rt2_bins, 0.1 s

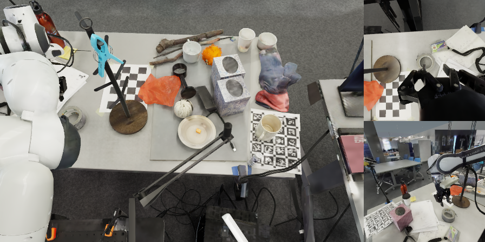R 643 137 156, -38 1 -92, 10 99 -3, 60. Camera 109 -359 997, 45 -1 -89, -2 -100 0

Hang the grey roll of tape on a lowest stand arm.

0 129 129 124 129 130 130 81
